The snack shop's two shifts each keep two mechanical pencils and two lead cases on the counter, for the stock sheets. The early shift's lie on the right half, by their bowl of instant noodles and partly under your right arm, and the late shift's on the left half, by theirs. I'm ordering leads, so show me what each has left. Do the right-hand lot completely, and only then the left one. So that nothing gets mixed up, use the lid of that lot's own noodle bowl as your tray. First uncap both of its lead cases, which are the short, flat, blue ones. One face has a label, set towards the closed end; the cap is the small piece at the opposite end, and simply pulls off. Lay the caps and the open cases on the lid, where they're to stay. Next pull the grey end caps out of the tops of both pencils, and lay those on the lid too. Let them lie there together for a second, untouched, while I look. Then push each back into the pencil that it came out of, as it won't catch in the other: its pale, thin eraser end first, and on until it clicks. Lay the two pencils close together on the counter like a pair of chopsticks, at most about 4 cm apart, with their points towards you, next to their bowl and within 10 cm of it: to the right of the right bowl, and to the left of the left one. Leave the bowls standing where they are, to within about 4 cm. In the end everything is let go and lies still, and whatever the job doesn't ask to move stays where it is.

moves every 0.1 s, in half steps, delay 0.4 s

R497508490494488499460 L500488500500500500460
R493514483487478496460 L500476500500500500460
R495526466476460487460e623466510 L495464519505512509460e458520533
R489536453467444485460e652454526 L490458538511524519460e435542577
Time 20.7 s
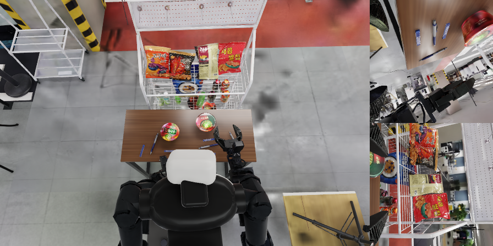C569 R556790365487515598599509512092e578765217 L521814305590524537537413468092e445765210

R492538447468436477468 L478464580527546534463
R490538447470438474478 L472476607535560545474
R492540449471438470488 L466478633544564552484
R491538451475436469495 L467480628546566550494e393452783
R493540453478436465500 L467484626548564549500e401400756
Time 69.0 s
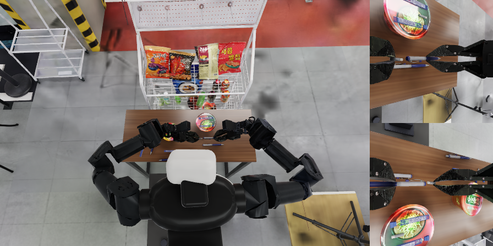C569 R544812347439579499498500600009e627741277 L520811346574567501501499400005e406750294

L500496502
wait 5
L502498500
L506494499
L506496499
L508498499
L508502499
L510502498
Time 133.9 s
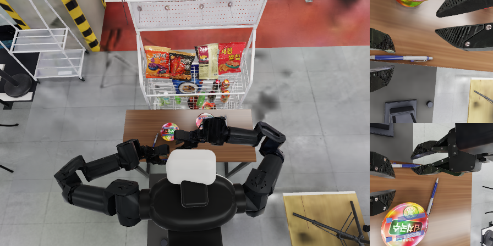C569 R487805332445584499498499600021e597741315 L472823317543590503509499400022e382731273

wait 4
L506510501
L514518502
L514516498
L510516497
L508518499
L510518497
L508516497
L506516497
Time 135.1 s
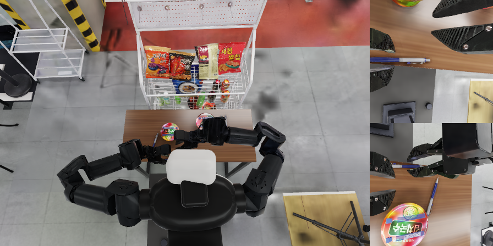C569 R487805332445584499498500600021e597741315 L474825319543590504509500400022e383734275

L506512497
L504512497
L504514497
L501510496500500500478
L503504495500500498478
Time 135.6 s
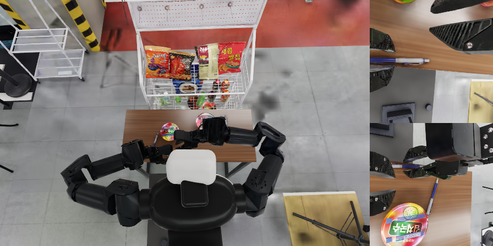C569 R487805332445584499498500600021e597741315 L476829319543590504509500400022e385737276

L502502498500500498484
L497502496500500500493
L495502497498500502493
L495502497498500502493
hold
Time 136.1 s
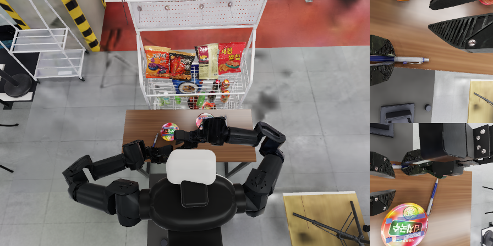C569 R487805332445584499498500600021e597741315 L477830319544590504509500400008e385737276

hold
hold
hold
R502504500498500502496 L500490498
R502508502 L500480500
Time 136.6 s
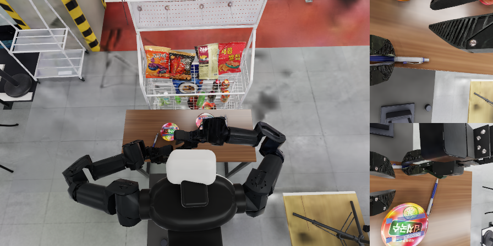C569 R487805332445584499498500600021e598741315 L476830319544590504509500400008e385737276

R504512499499500504500 L491452518502502498493
R504512497 L483430535502504498493
R506510497 L467418560504508499493
R499502496 L459414573504512499493
L460432569506508499493
L472450555506504499493
L490474526
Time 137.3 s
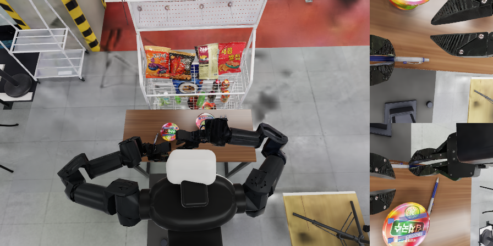C569 R488807332443582499498500600018e600741314 L472819322543590500506497400008e383732276

L498488516
L503496504
L503496504
L503496504
L503496504
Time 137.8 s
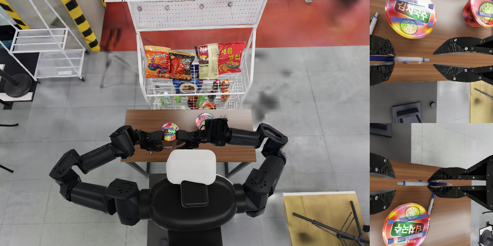C569 R488807332443582499498500600018e600741314 L466810332543590500502499400008e381725277

L500496502
L500498502
hold
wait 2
R492504499
R486508498
